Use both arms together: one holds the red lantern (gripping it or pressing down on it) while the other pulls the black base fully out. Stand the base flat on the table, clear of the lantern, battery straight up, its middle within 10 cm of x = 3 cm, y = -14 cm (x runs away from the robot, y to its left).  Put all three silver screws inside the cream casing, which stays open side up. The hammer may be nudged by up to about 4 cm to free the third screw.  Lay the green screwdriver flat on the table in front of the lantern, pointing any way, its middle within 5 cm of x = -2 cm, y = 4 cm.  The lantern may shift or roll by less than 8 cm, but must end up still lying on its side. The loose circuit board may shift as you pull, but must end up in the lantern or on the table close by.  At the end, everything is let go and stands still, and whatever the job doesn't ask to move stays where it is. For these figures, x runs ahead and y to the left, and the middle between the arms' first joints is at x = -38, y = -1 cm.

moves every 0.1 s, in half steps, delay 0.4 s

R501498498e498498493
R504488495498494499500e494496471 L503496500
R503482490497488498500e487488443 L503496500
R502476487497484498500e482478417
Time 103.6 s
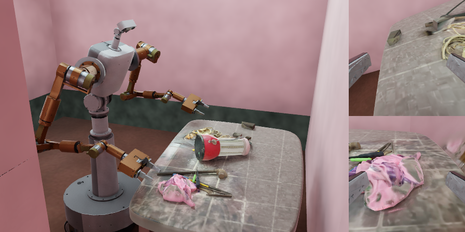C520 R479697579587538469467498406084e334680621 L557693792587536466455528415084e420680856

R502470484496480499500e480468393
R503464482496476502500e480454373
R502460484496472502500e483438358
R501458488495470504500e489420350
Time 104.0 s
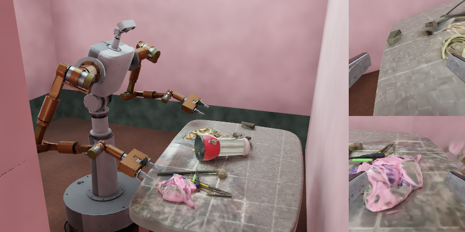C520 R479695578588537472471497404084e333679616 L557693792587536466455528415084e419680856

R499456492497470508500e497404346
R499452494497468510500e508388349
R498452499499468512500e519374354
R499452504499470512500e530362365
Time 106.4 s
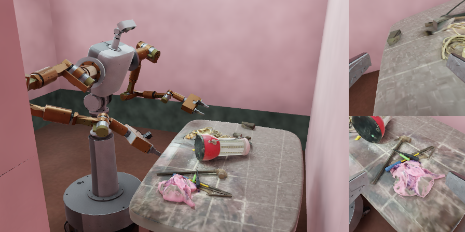C520 R480665579570564532542500409084e354590528 L557693792587536466455528415084e419680856

R528486439473492510500e550432493
R541484435468488513500e572422494
R557480440466484515500e597416497
R568488458467478518500e622422501
R592480486468474516500e641436508
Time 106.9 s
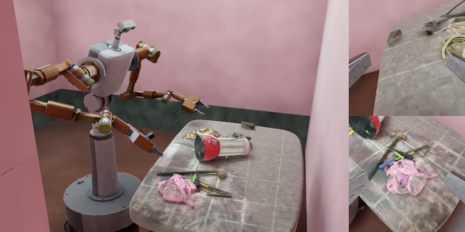C520 R483663572567569528544493411084e360583527 L557693792587536466455528415084e419680856

R602496521474470518500e661458515
R605516556480468520500e671482525
R603534589487468520500e677510534
R593552619496466519500e669538541
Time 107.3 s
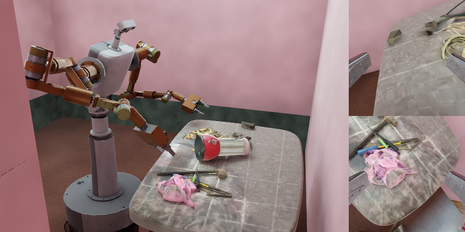C520 R496658561556581517557477421084e381568527 L557693792587536466455528415084e419680856

R578566640503468520500e656564548
R559572649507470520500e638580553
R539574646511474518500e615588553
R523570634514480515500e590588550
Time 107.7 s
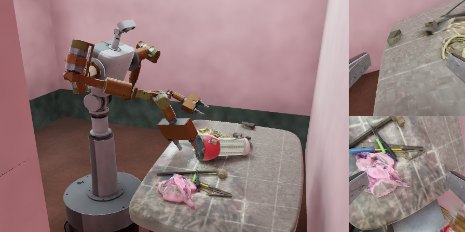C520 R516660571543589516574476438084e412564531 L557693792587536466455528415084e419680856

R511560613514484515500e568580543
R504544585512488511500e547562535
R500526550508494506500e524536521
R498510519e510514507
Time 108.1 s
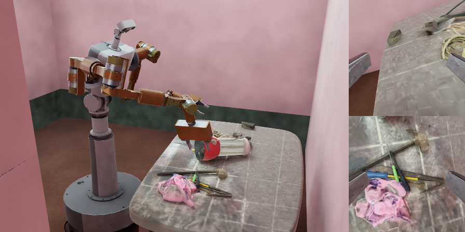C520 R530673601526592528589489455084e441579541 L557693792587536466455528415084e419680856

hold
hold
hold
hold
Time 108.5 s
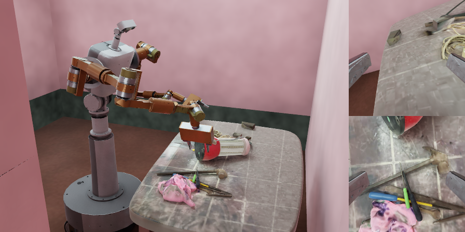C520 R531683619516591538593500463084e452592549 L557693792587536466455528415084e419680856

R498518509492496504500e518502516
R492560524477488511500e552510551
R486596539461480516500e585518590
R487602540451476516500e596520616
R498578533453478510500e583516614
R502546521469484505500e552508581
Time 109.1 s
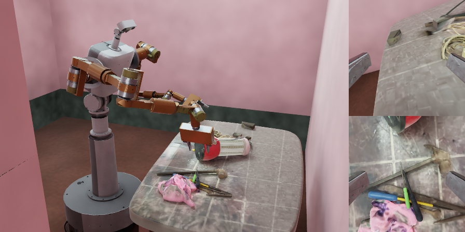C520 R531687620512593533594500465084e455593552 L557693792587536466455528415084e419680856

R500516513489492502500e521502536
hold
hold
hold
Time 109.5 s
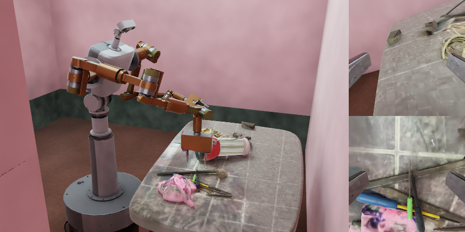C520 R529705627500600504598501479084e471597571 L557693792587536466455528415084e419680856

hold
R506510499500500500460
R507520500500500500460
R504514501500500500460
R500512500500500500468
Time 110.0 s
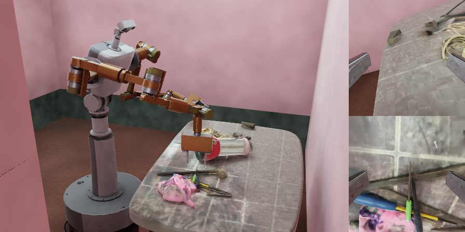C520 R529706627500600501598500481084e473597575 L557693792587536466455528415084e419680856

R500514500500500500483
R500514500500500500494
R500510500
R500510500
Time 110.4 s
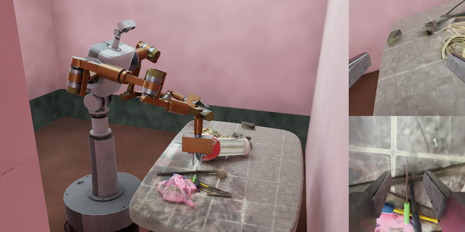C520 R530708626500600500598500480027e474599576 L557693792587536466455528415084e419680856

R500510500
R500510500
R500510500
R500506500
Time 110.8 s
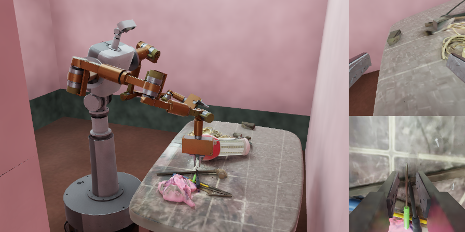C520 R530711627500600500598500480017e474600576 L557693792587536466455528415084e419680856

hold
hold
hold
R499504502
